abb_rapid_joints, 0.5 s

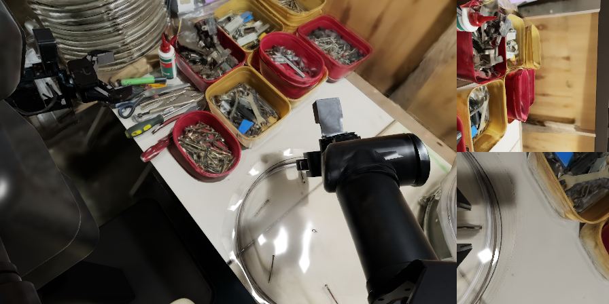R joints -82 -45 104 -91 -67 46 16, 498 -177 97, 19 32 -93, 87 -50 0, 37. L joints 71 11 7 -152 10 4 -1, 261 231 222, 96 -12 -24, -12 -99 1, 107. Camera 167 -280 761, 26 34 -90, 80 -60 0
T_ROB_R: MoveAbsJ [-82.0,-44.7,103.9,-91.2,-66.6,46.0,15.6], vmax, fine, tool0;
T_ROB_R: g_MoveTo 36.5;
T_ROB_L: MoveAbsJ [70.6,10.8,6.8,-151.6,10.2,3.9,-0.8], vmax, fine, tool0;
T_ROB_L: g_MoveTo 106.6;

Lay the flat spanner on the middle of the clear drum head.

T_ROB_R: MoveAbsJ [-76.9,-34.1,96.0,-86.0,-59.0,46.5,20.2], vmax, fine, tool0;
T_ROB_R: g_MoveTo 37.2;
T_ROB_L: g_MoveTo 105.9;
